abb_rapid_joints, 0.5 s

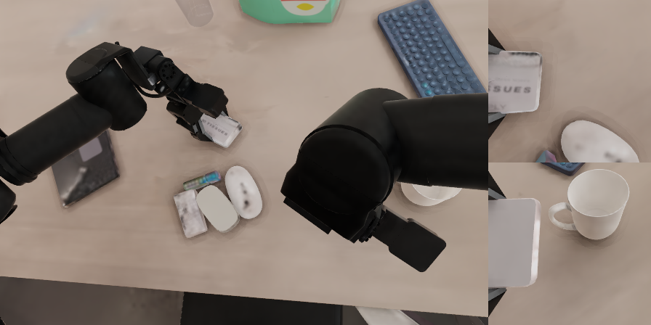R joints 77 -123 -56 -136 61 -57 64, 289 -247 140, 34 -17 -92, -77 51 -38, 80. L joints -49 26 -68 -82 -17 20 -76, 430 38 32, -15 -28 -95, -89 45 1, 54. Camera 156 -196 717, 26 22 -94, 9 -98 -20
T_ROB_R: MoveAbsJ [77.5,-123.2,-56.2,-135.6,61.0,-56.6,63.5], vmax, fine, tool0;
T_ROB_R: g_MoveTo 80.1;
T_ROB_L: MoveAbsJ [-48.6,25.9,-67.9,-81.6,-17.2,19.6,-76.1], vmax, fine, tool0;
T_ROB_L: g_MoveTo 54.5;

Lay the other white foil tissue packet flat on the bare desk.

T_ROB_R: g_MoveTo 38.8;
T_ROB_L: MoveAbsJ [-48.2,24.7,-68.7,-78.6,-17.5,18.3,-75.1], vmax, fine, tool0;
T_ROB_L: g_MoveTo 74.6;
